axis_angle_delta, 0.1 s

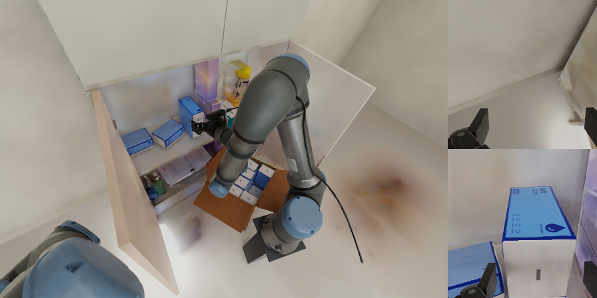R 562 -187 582, 89 32 -32, 34 -94 0, 79. L 374 441 869, 48 -1 -88, -2 -100 -1, 88. Camera -95 -18 1222, 56 -28 -78, -30 -95 13

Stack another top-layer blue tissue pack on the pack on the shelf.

right position: -0.7 -0.3 0.5; rotation: 0.67 -0.74 -0.07 0.1; gripper: 7.9
